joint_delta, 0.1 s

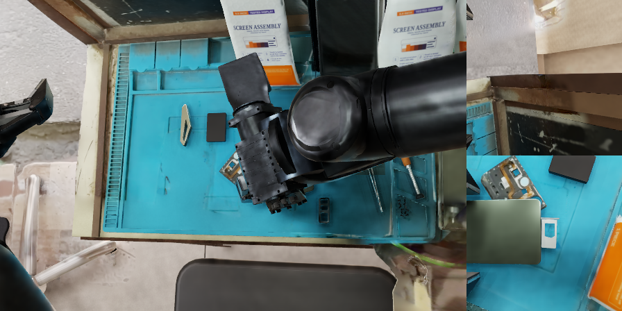R joints -78 -43 117 -124 -140 18 -64, 244 -99 9, 0 3 -100, 33 -94 -3, 81. L joints 22 11 13 -160 30 82 10, 359 234 150, 81 -9 -57, -11 -99 -1, 107. Camera 145 -197 726, 18 23 -96, 3 -97 -23

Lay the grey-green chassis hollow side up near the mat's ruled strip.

R503501502499504496500479
